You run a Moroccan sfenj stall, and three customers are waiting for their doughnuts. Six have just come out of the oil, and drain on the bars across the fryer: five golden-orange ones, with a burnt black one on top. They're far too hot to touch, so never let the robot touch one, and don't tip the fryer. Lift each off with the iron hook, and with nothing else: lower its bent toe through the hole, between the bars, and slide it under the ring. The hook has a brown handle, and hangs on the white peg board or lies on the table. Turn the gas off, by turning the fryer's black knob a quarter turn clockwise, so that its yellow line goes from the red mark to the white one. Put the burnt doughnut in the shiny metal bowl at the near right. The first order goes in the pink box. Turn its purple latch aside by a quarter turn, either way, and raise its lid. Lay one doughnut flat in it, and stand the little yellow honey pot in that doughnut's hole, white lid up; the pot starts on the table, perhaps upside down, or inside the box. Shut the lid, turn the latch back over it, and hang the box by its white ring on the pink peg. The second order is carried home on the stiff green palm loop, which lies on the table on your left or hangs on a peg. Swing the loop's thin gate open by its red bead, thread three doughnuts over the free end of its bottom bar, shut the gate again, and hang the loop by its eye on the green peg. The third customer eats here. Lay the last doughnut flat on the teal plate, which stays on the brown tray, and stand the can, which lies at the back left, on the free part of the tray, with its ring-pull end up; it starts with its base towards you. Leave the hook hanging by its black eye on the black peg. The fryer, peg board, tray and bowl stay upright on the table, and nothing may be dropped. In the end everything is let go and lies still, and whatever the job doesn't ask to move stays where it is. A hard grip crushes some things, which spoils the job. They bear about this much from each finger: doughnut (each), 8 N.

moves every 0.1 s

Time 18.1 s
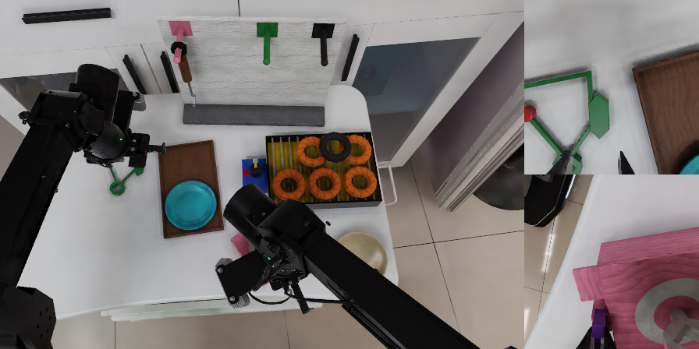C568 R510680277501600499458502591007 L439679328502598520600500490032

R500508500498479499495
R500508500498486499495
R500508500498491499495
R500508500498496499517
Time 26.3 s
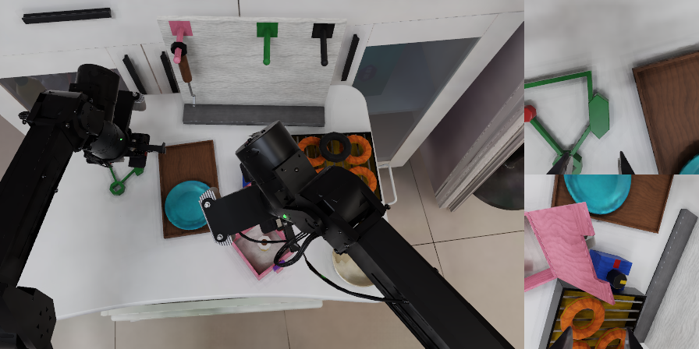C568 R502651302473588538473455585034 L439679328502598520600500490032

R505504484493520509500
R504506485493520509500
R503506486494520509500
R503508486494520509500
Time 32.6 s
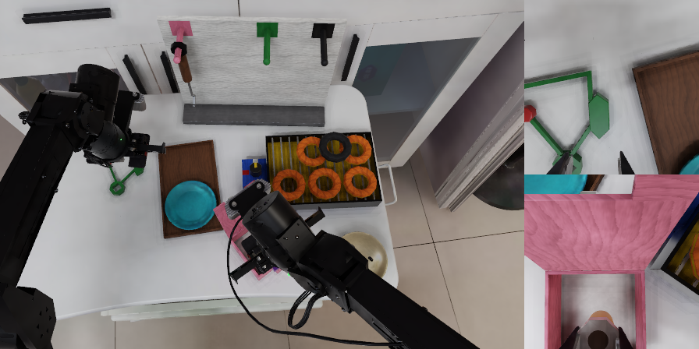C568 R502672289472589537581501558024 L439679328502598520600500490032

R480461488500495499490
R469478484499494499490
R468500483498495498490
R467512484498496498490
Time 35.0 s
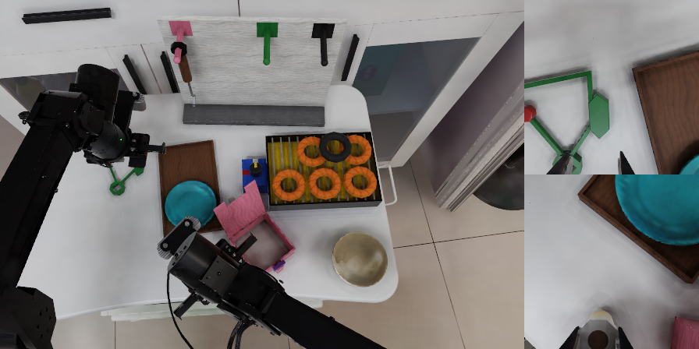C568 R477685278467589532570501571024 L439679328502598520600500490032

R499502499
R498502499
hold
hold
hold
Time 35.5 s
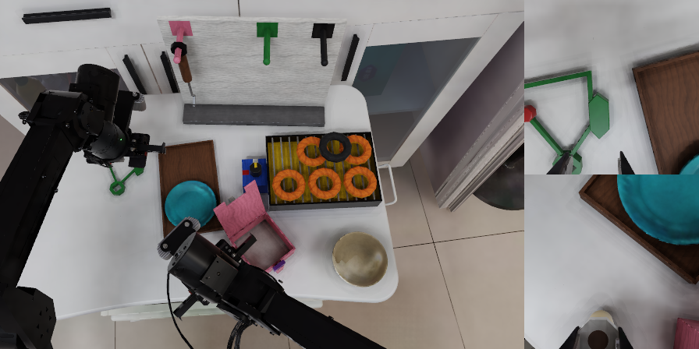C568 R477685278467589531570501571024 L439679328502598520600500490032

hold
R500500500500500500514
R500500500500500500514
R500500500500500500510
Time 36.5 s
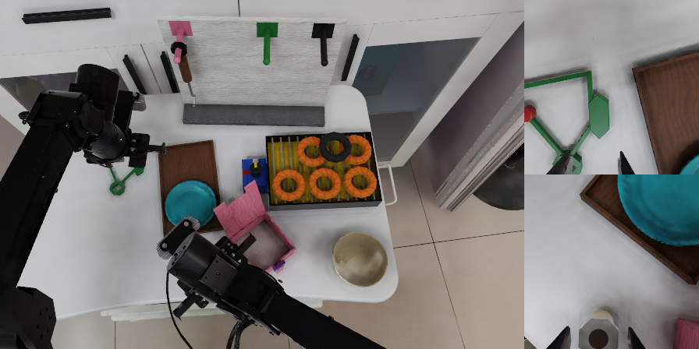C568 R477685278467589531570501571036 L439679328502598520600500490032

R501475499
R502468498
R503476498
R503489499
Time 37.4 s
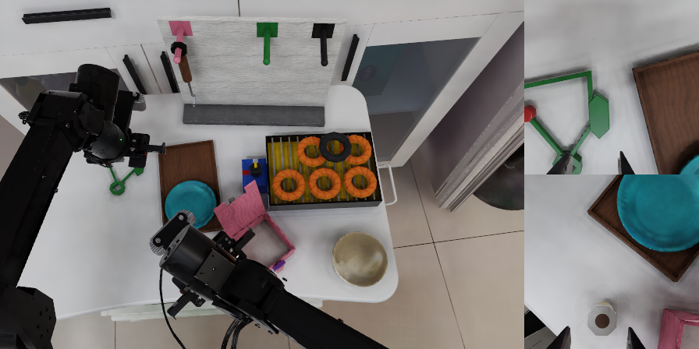C568 R477676278467589531570501571036 L439679328502598520600500490032

hold
R500498500
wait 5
L500511502
L500520503
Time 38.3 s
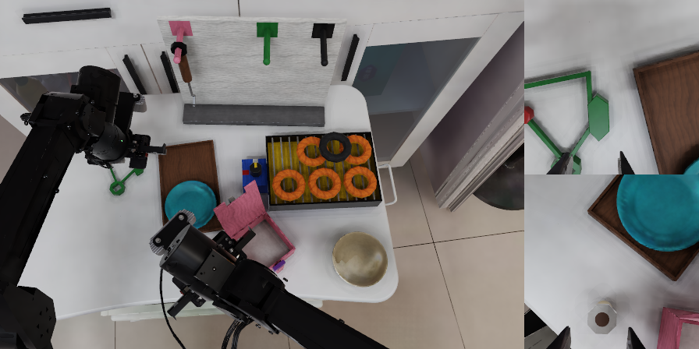C568 R477676278467589531570501571036 L439681328502598520600500490032

L500517504
L500514505
L500514505
L500515505
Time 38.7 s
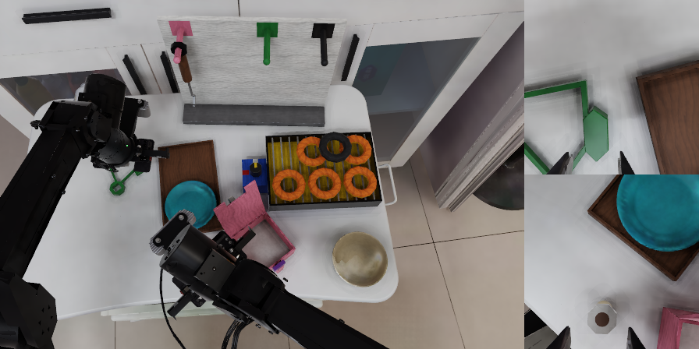C568 R477676278467589531570501571036 L439686329502598520600500491032

L500513504
L500509503
L500508503
L500509503
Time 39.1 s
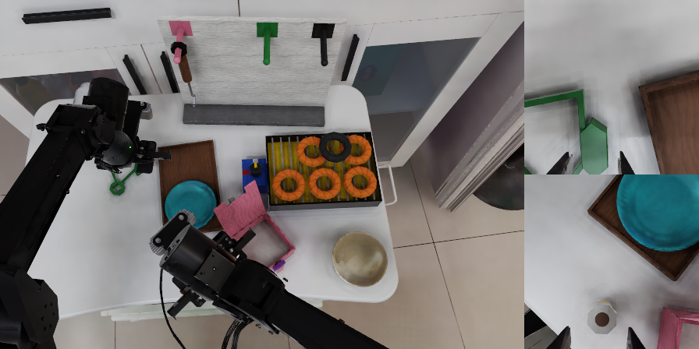C568 R477676278467589531570501571036 L439690330502598520600500491032

L500510503
L500508502
L499505502
L499504502
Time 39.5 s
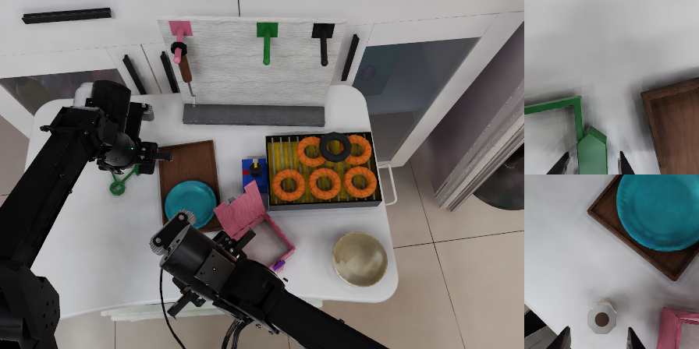C568 R477676278467589531570501571036 L439692330502598520600500491032

L499504502500499500469
L500503501500499500469
L499502501500500500483
L499502501500500500483
L499502501500500500483
L500502501
L500502501
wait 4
R503487500501493503493 L500490500
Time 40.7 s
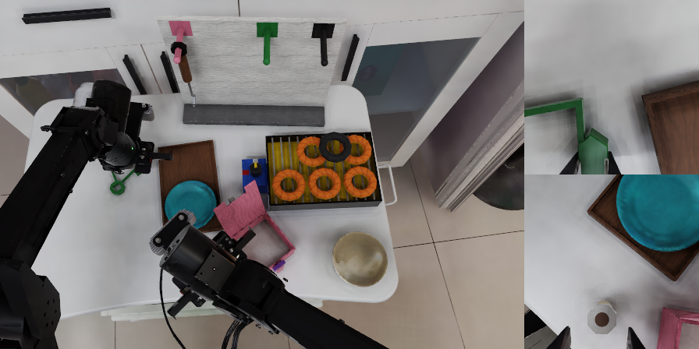C568 R477675278467589531569501572035 L439692331502598520600500491018

R506473500501487507493 L500479500
R510466500502482509493 L500479491502505505490
R512468500502480509500 L501484483504511510490
R515473498502479509500 L501487481505515514490
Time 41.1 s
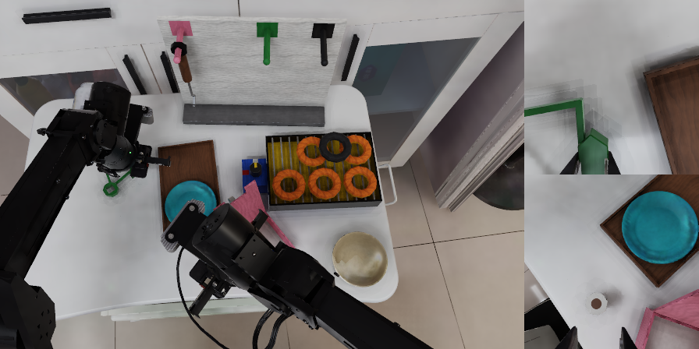C568 R481664279453584527557506582028 L438689328497598521599506486017

R517474497502479509500 L504485485508517514490
R519473498502479509500 L502485486508516514490
R520474498502479509500 L501485486508516514490
R522476496501479508500 L501485486508516514490
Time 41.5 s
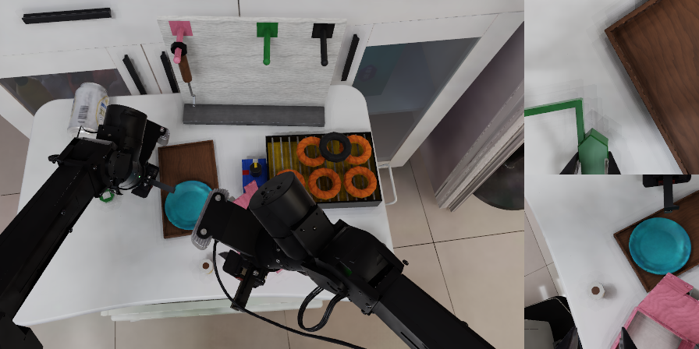C568 R490651280437576515533509594028 L440686321485594531590526465018

R522476495501479508500 L501485486508516514490
R512485495500485506500 L502485486508516514490
R503494495500492503500 L502486486508516514490
R498501495499496501500 L501486486508516514490
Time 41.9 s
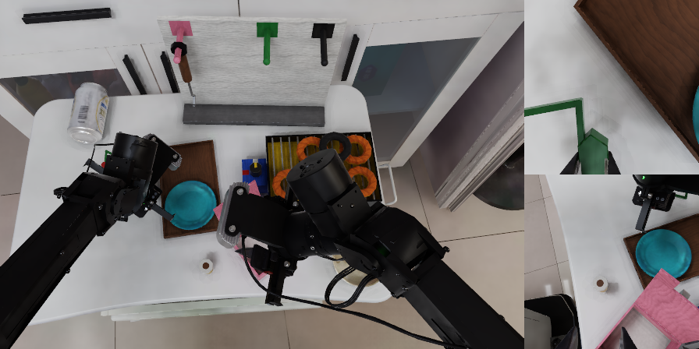C568 R494646280431572507519509598028 L441684315478588542576543450017

R499501496499497500500 L501485486508516514490
R499501496498497500500 L502485486508516514490
R498501497 L502486486508515514490
R498501498 L502486487508515514490
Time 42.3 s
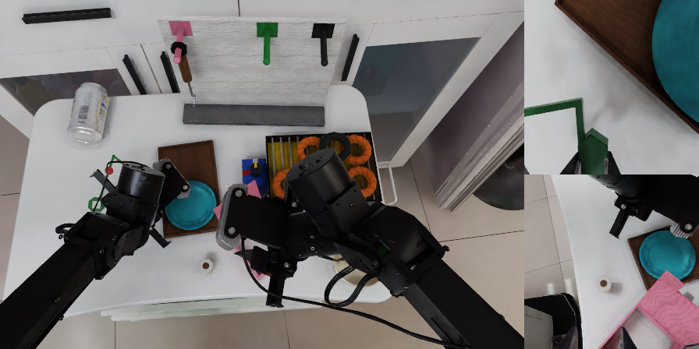C568 R494646279431572505517510598028 L442681308473580553556558440018

R500502499 L502486487508515514490
L503486487508516514490
L503486486508516514490
L504486486508515514490
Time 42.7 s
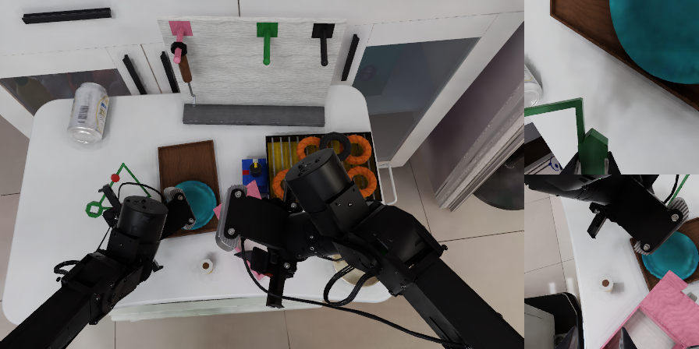C568 R494646279431572504517511598028 L443678302473571565532570436018

L504486487508515514490
L505486487508515514490
L505486486508515514490
L506486487508515514490
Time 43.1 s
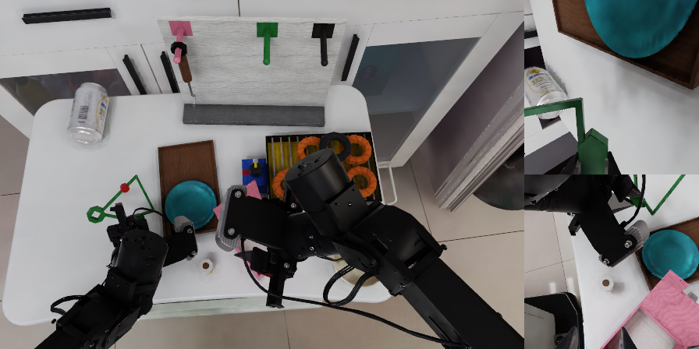C568 R494646279431572504517511598028 L445675296476561575506578438018

L507487487508515514490
L508487487508516514490
L508487487508515513490
L510487488508515513490
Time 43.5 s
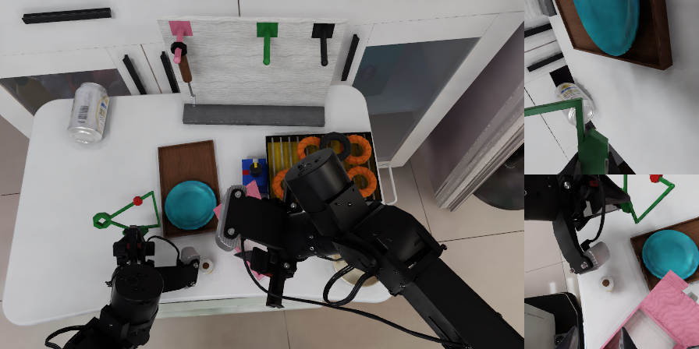C568 R494646279431572504517511598028 L448673291483551584480582446018

L511487489508515514490
L512488489508515514490
L513488490508515513490
L514488492508515513490
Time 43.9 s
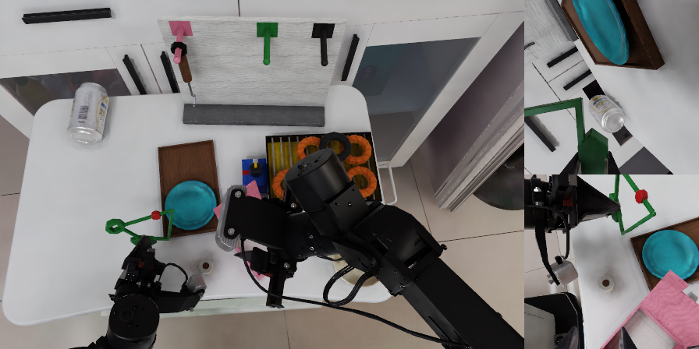C568 R494646279431572504517511598028 L453671287492544590459581457017

L516488493508515513490
L518489494508515513490
L519490495507516513490
L519490496507516513490
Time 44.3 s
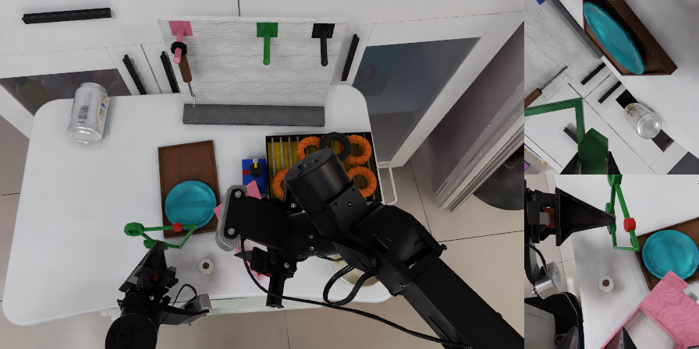C568 R494646279431572504517511598028 L459668284504535593437573475017

L520490496508516513490
L520491496508516512490
L518491496507515511490
L514492497505511508490
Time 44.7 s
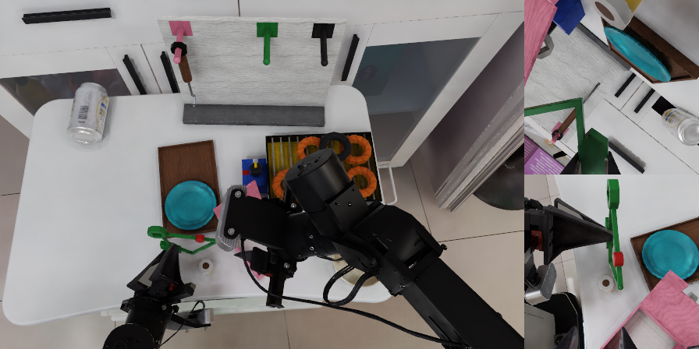C568 R494646279431572504517511598028 L466667283517530594423563493017

L512492498504508505490
L511493498504506504490
L510493498503506503490
L510493498503506503490
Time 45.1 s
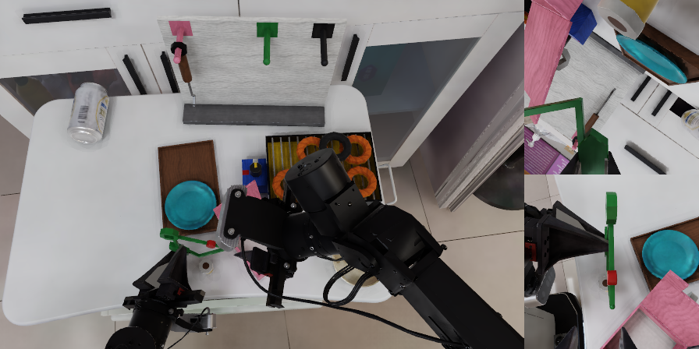C568 R494646279431572504517511598028 L469666282522529593419558501017

L510493498503506503490
L510493498503505503490
L507493499503503501490
L504493500502502500490
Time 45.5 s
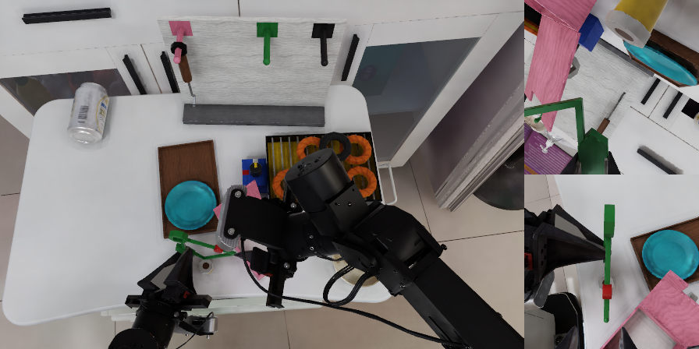C568 R494646279431572504517511598028 L471666282525529592416555506017

L503493500
L503494500
L502494500
L502494500
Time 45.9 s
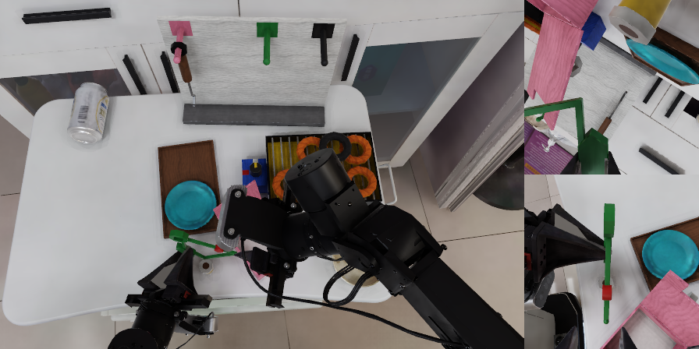C568 R494646279431572504517511598028 L471665282526528592417555506017

L501495500
L501498500
hold
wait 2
R493508501
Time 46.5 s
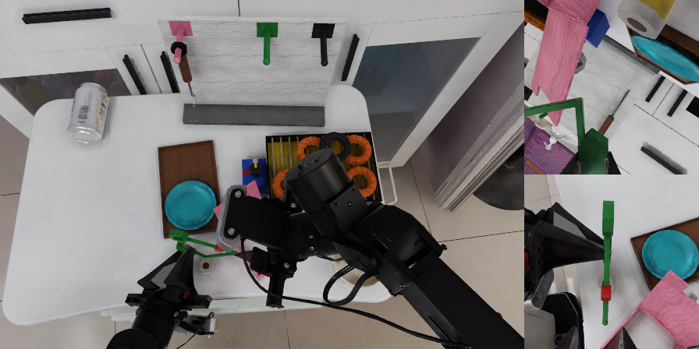C568 R494647279431572504516511598028 L472664282526528592417555507018

R487516503500500501500
R483521504
R482520504
R485514503
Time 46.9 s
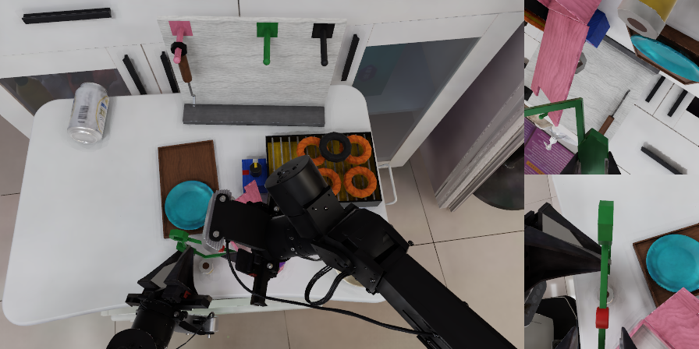C568 R489653280430571503515511598028 L472664282526528592417555507018

R488511503
R493507503
R497505502
R499503501501501500473
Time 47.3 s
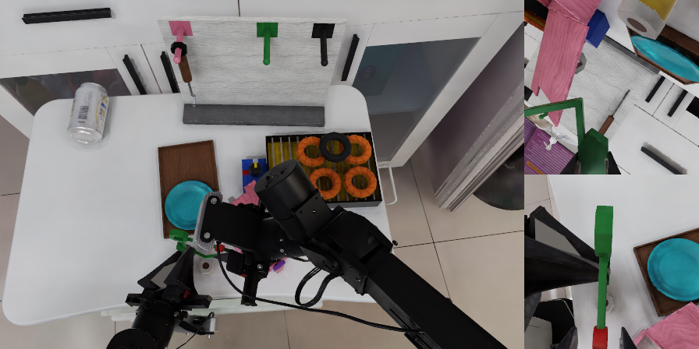C568 R485656280430571503515511598028 L472664282526528592417555507018

R500502501501501500473
R500501501501501500487
R500500501500501500493
R500500501500500500493
R500500500500500500493
R501495501
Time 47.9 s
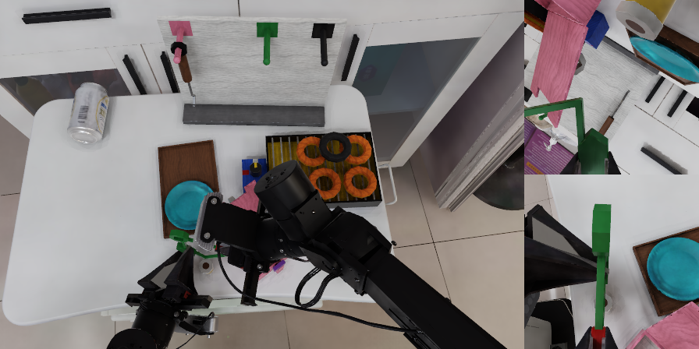C568 R485656280430571503516511598008 L472665282526528592417555507018

R503491501
R503483501
R503478502
R499475503
